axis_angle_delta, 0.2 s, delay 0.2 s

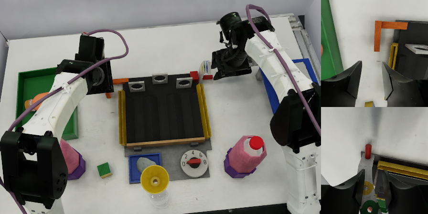R 493 -177 97, 18 -3 -98, -98 -7 -18, 36. L 471 202 102, 50 2 -86, 2 -100 -1, 41. Camera 5 46 888, 43 -3 -90, -10 -99 -2

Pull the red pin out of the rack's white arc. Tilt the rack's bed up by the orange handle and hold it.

right position: 1.6 0.2 -2.3; rotation: -0.10 -0.20 -0.97 5.7; gripper: 3.6
left position: 0.8 -0.7 -2.1; rotation: -0.14 0.18 -0.97 2.5; gripper: 4.0
